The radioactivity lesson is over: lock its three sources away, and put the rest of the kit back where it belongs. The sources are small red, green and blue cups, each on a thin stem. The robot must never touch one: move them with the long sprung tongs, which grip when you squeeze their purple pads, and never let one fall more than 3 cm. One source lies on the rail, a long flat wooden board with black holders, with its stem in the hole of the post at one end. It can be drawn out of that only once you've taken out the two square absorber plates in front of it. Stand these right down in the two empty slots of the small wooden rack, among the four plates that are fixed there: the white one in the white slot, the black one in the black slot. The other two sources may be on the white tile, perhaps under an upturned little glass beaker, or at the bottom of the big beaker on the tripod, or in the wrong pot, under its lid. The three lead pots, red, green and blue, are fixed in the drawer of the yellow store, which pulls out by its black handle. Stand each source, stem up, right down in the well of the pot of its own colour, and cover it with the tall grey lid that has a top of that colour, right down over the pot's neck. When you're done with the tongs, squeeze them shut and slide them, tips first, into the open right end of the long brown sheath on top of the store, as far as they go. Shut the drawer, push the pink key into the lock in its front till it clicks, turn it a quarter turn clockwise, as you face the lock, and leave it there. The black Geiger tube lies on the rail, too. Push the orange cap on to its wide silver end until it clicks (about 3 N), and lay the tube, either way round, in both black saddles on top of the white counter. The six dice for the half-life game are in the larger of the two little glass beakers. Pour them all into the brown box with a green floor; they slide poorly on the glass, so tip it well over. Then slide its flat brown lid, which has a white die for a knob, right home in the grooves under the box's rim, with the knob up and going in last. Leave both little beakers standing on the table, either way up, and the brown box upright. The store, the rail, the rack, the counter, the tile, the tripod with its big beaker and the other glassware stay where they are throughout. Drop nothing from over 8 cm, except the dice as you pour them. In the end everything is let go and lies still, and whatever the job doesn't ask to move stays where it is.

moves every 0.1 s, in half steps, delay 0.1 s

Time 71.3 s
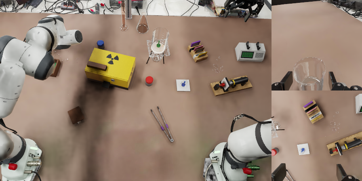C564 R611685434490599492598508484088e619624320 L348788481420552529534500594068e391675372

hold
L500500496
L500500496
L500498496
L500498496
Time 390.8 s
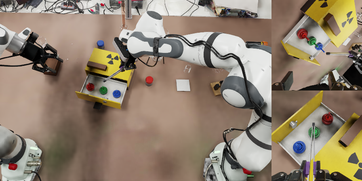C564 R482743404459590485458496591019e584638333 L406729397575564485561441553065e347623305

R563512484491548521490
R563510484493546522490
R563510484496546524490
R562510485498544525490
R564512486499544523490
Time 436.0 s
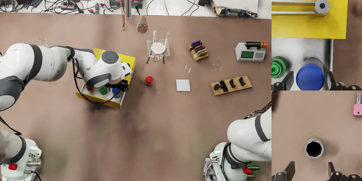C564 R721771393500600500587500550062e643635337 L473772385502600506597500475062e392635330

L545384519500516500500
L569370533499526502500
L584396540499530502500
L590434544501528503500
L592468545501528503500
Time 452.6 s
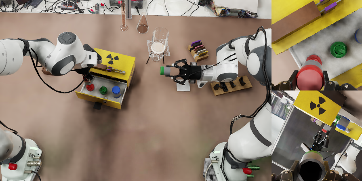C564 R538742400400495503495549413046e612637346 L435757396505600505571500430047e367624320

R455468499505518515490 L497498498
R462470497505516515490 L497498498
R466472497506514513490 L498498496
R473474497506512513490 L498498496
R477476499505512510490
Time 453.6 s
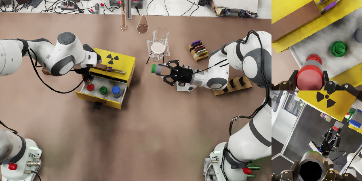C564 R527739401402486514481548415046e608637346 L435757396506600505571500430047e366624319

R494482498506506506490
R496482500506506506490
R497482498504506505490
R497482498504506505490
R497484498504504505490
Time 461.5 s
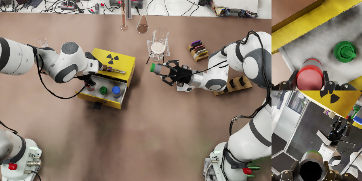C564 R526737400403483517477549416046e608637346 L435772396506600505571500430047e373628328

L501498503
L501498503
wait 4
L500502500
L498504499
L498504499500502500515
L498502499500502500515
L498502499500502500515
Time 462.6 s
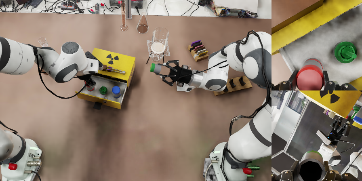C564 R526737400403483517477549416046e608637346 L435772396505600505571500430049e373628329

L498502499500502500509
hold
hold
hold
hold
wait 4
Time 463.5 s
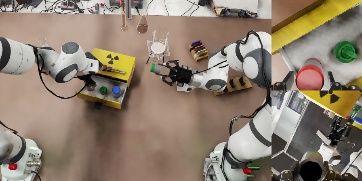C564 R526737400403483517477549416046e608637346 L435772396505600505571500429062e373628328

hold
L500456500
L500414500
L506372499499498494500
L512342496498498492500
L537354491494498477500
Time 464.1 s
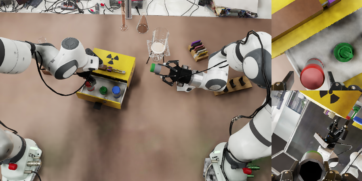C564 R526737400403483517477549416046e608637346 L435764398505600505570500429062e371626325

L561382487488498464500
L581424486484498454500
L590458489484498451500
L597476494484496451500
L603482500485496450500
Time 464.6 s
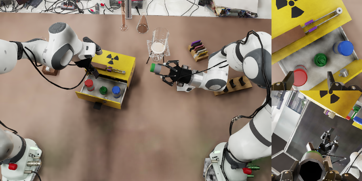C564 R526737400403483517477549416046e608637346 L446746397527596499568480430062e365624317

L605484506485496450500
L608486510485496450500
L607486515487496451500
L607484515485496450500
L608482510485496450505
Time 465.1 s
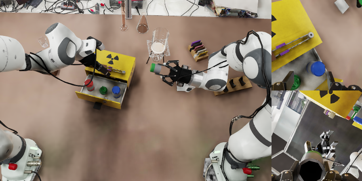C564 R526737400403483517477549416046e608637346 L463743397556583491558454433062e369625322

L609480511485496450505
L609478511486496448500
L609478511486496448500
L608478513486496448500
L606478516486496448500
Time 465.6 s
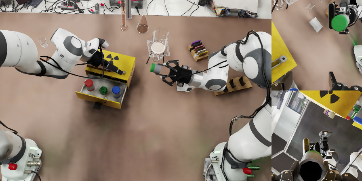C564 R526737400403483517477549416046e608637346 L481740397578560486541433438066e375629330

L600480519487496451500
L588482519489494455500
L576486518489494462500
L554488516491494473500
L546488513494496477500
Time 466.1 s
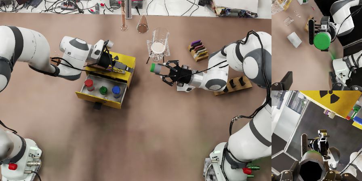C564 R526737400403483517477549416046e608637346 L496738398591537483521420443066e381634339

L542484513495494478500
L538484511494494480500
L535488508495494482500
L533490507495496482500
L532490509495496482500
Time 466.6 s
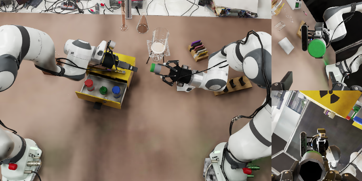C564 R526737400403483517477549416046e608637346 L502736399595527482513417445066e383637343

L531490511495494482500
L528492511495494485500
L524494511496494488500
L519494508497494491500
L515494507497494493500
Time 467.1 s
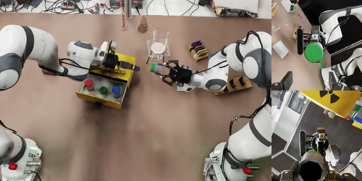C564 R526737400403483516477549416046e608637346 L505736399596521482508416447066e385639345

L512494508499494494500
L510492507499496494500
L510494507499494494500
L508496505498496496500
L505498503
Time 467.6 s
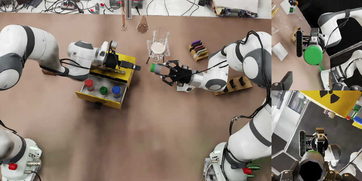C564 R526737400403483516477549416046e608637346 L506735400597519483507415447066e385640346

hold
hold
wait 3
L527496506
L549494513
L555494514
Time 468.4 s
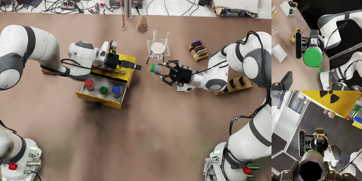C564 R526737400403483517477549416046e608637346 L508734400597518484507415447066e386640346

L560504510
L556512505
L551514502
L545514501497498505500
L535510501497498505500
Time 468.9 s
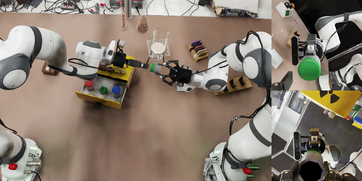C564 R526737400403483517477549416046e608637346 L517734401597516483505416447066e389644349

L529510500497498505500
L526508500497498505500
L524508499497498505500
L525508497498498506500
L525508497498498506500
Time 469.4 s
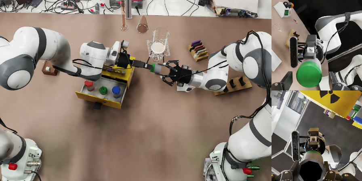C564 R526737400403483517477549416046e608637346 L521734401597516483504415447066e392646350

L520508499498498506500
L514506500497498505500
L509506501497498505500
L506506502497496505500
L506506502497498505460
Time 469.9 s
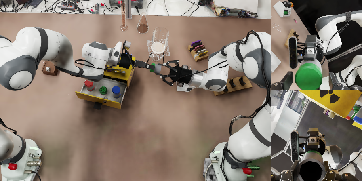C564 R526737400403483517477549416046e608637346 L523735401597516483504415447066e393647350

L504504500498498506460
L506504499498498506460
L504502498500500504460
L502502497498500503460
L502500497499500502460
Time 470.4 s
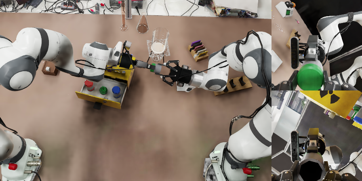C564 R526737400403483517477549416046e608637346 L523735401597517484506415447046e393647350

L502500497
L502500497
hold
L500500496
L500500496
R496498500 L500500496
R496498500 L500498496
R496498500 L500498496
R496498500 L500498496
R496498500 L500498496
R496498500 L500498496
R496498500 L500498496
R496498500500500500518 L500498496
R496498500500500500518 L500498496
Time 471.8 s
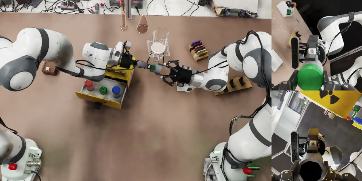C564 R527737401403483517477549416046e608637346 L524736401597518484507415448046e394647350

R496498500500500500518 L500498496
R498498499500500500512
R500500500 L494498506
L491498511
L491498511
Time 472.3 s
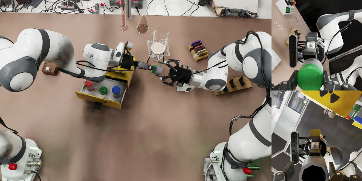C564 R526737400403482516477549416064e608637346 L525736400597518483507415449046e394647349

L493498507
L495498504
L497498501
hold
L499498497
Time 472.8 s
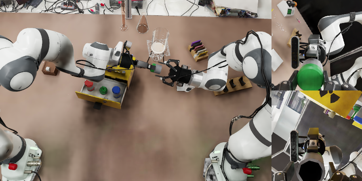C564 R526737400403482516477549416064e608637346 L524736401597518484508415448046e394647349

L500498496
R531506496 L500498496
R559510490 L499498497
R585516486499500497500 L478492500
R602514483502498497500 L457486503
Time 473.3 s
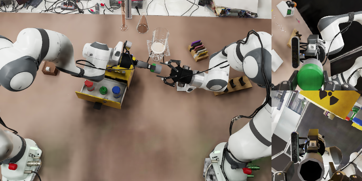C564 R529738400403484517477549416064e609637346 L524736401597518484507415448046e393647349

R584506485 L455486504
R580504490504492493500 L438490496501502510490
R579506492504484486500 L429496488503504521490
R581506496505480482500 L427500481504504527490
R590506508505478474500 L425506480504504534490
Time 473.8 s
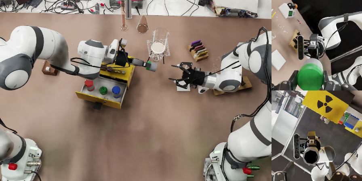C564 R545742399402489514482550415064e615637347 L517734403597520484509416446046e390644348

R594506513502478471500 L426510478504502538490
R588504514502478471500 L429514478503502540490
R589504513503478469500 L430516479503500540490
R591508511503476469500 L430518479503500543490
R588510512502478468500 L434518481504500541490
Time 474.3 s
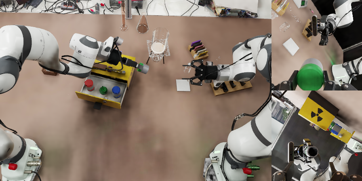C564 R562745400400505501502554416064e620635345 L506736401590540483524422443046e385637342

R591512514503478469494 L434516481504500541490
R594514513503476469494 L433516483504500541490
R592514512503478469495 L434516484505500539490
R597516513506478468500 L433514485505500539490
R598518514506478468500 L432514487508498539490
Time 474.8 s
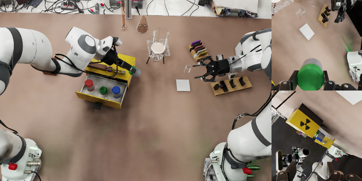C564 R578748402403523489522554419058e623634343 L496739398578560483540431439046e382633335

R597516513506478468500 L434512488507498538490
R600518515506478468500 L434510488508498539490
R602520516508476469500 L432510487508498539490
R597520515508478469500 L436508489509496537490
R602524516510478470500 L436508489509496537490
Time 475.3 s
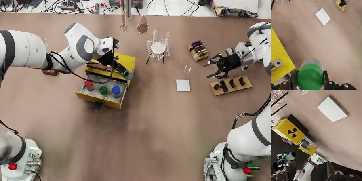C564 R595750404411541479542553427058e625634343 L485742396562577485553445435046e379630330

R604528515510476470500 L436508489509496537490
R603530514511476472500 L437506490510498535490
R604532515513476473494 L436506492510498535490
R609534516515474474494 L436504492510498535490
R606532514515474474495 L437504490509498534490
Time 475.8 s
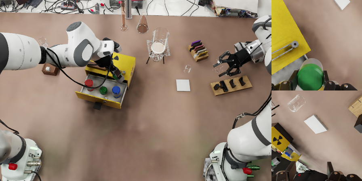C564 R612753407423557473559550436055e626635343 L475745394542590489563462432046e376628327

R609532516515474474500 L437504487509498534490
R611530517517474473500 L437502487510498535490
R607528515516474475500 L438502489509498534490
R610528514518474476500 L438502489510498535490
R612528515518474476500 L436502489510498535490
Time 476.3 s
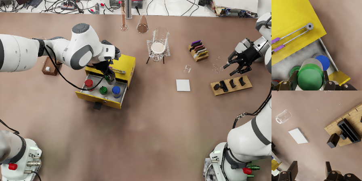C564 R629757409436571470574546451052e627636344 L465748392522597494568480430046e375627324

R610528514518476476500 L439502491512498534490
R610526514518476476500 L449518493509498527490
R613526514520474477500 L460534496507496522490
R608524513519474479500 L468546498508496517490
R610524514520474480495 L479538503507496512490
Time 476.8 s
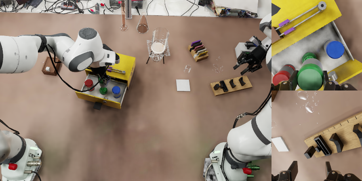C564 R646761412450583474585541466052e628636344 L456752390504600497570495428046e374627323

R613524514520474480495 L492526509507498507490
R611524512520474480495 L501512513507498504490
R613524514520474480500 L505504515506496502490
R613524514522474481500 L505500515506496502490
R609524511521474483500 L505500515506496502490
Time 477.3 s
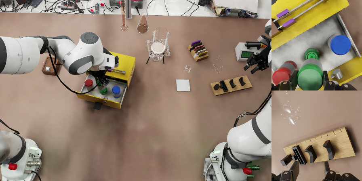C564 R663764415463591482592535484047e630636345 L453756389501600498570498428046e375627324

R611524510521474483500 L504500512506498502490
R612524508521474483500 L505502508
R607524508521474483500 L504502505
R606524509523474484500 L502502504
R605524511525474487500
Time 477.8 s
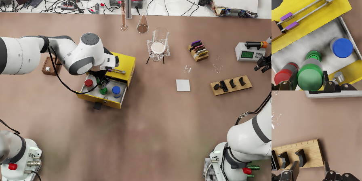C564 R682767417473596492596527501047e634637345 L454756390500600500571500429046e376627324

R601524513525476490500
R599524517527478491500
R601524520527478491500
R598524525527478491500
R600524526528476494500
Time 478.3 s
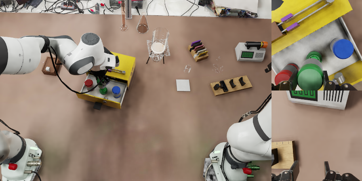C564 R699770418480598506597519518047e639639346 L454756391500600501571500429046e376627324

R603526529528476494500
R601526528528476494500
R603526529529476495500
R601526528529476495500
R596524529527478496500
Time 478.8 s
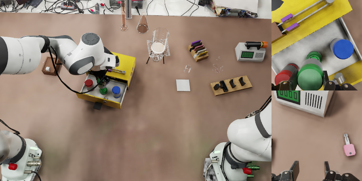C564 R716773421481596521594511533047e648644348 L454756391500600501571500429046e376627324

R575520525519482496500
R562520526517484499500
R550516525514486500500
R544514524514486500500
R542512520514486500500
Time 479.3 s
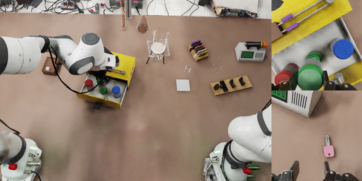C564 R728776423481593531591505542047e656649348 L454756391500600501571500429046e376627324

R537512517512488500500
R531510515511490502500
R529510514509490501500
R526510515509490501500
R525510514509490501500
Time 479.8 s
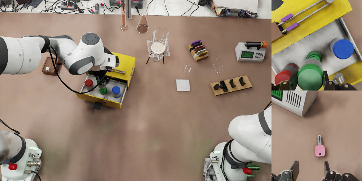C564 R733777424480591535589502546047e660652349 L454756391500600501571500429046e376627324

R523510512509492501500
R517510511506492502500
R512508510505494503500
R508506510503494502500
R505506510503494502500
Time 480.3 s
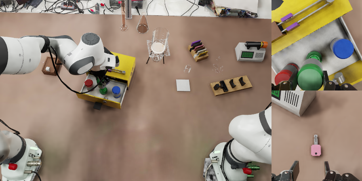C564 R736777425480591537588500548047e662654349 L454756391500600501571500429046e376627324

R506506509503494502500
R505506508503496502500
R507506507
R507506504
R503504502
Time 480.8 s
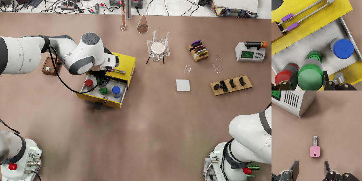C564 R736778426478590538587501549047e663655349 L454756391500600501571500429046e376627324

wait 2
R497496501
R498496499
R497496498
R497496498
R497496498
R497496498
R497496498
R497496498
R497496498
R497496498
R497496498
R497498498
R497498498
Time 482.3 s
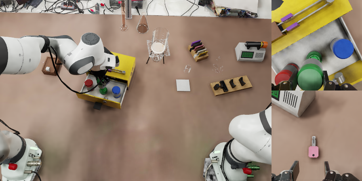C564 R737778426478590538587500549047e664656349 L454756391500600500571500429046e376627324

R497500498
R497500498
R497502498
hold
hold
hold
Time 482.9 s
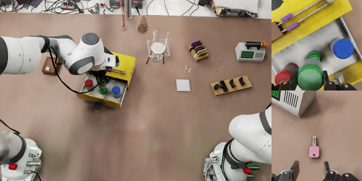C564 R737778426478590538587501549047e664656349 L454756391500600500571500429046e376627325

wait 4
R492522516 L501516498
R486540529 L501528498
R485546533 L501532498
R492558535 L503540499
R499562531 L505544503
R506560528 L505542503
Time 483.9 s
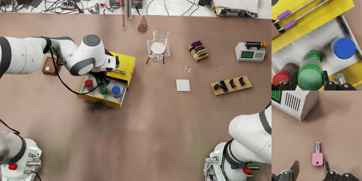C564 R732782429476589538587502550047e663657351 L454759390499600500570500429046e377628326

R511554526 L503540502
R514544526 L503532502
R517538525 L502526501
R517534525 L502522501
R518534524 L502522501
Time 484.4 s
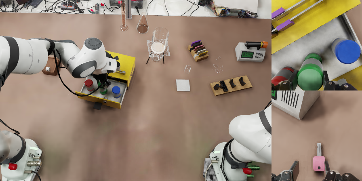C564 R730788431476590538587502549047e664660353 L454764390499600499570500429046e380630328

R516534523 L502522501
R516536523 L500524500
R516532523 L500520500
R517528521 L500516500
R520522518 L500512500
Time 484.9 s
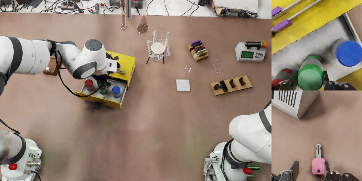C564 R730791433476590538587502549047e664662354 L454767391499600499570500429046e381630329

R520520518 L500508500
R519518515 L498506499
R516518513 L497504498
R511514509
R507508504
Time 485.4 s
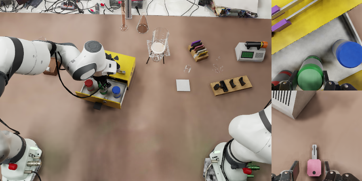C564 R731793434478590538587501549047e665664355 L454768391500600500570500429046e382631329

R503502502
R500496500
R499494497
R499494497
R498494496
R498494496
R497494498
R497494498
R495494497
